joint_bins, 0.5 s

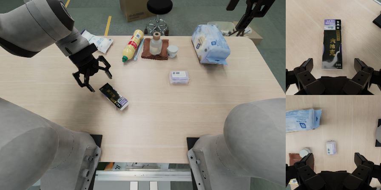R joints 0 -41 1 -153 1 112 46, 329 -245 313, 0 1 -100, -100 2 0, 85. L joints -20 1 22 -160 -32 131 116, 265 188 63, -37 -41 -83, -74 67 0, 85. Camera -37 -2 521, 48 2 -88, 3 -100 -1

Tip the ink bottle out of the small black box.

128 128 128 128 128 128 128 255 128 128 128 128 128 128 128 255
